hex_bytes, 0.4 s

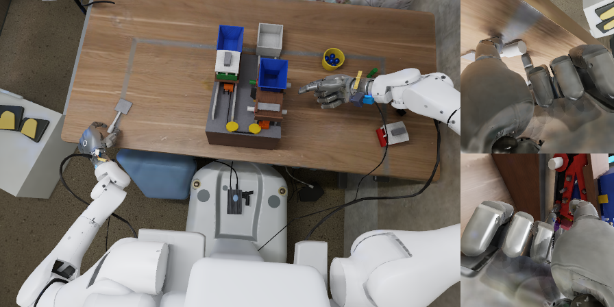R 225 835 368, -93 29 -24, -21 -93 -31, 26, tips -61 -143 236, -58 -178 236, -29 -143 139, -8 -144 134, 11 -149 126. L -455 1028 302, 11 89 44, -94 -5 33, 35, tips -66 144 221, -65 189 222, -33 153 124, -12 156 120, 8 161 112. Camera 1037, 0 98 20, 100 0 0

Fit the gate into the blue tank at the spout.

800800800800800800B3B8008008008008008008008008008008008008008008007F8801800800800800A51800800800800800800800800800800800800800800800
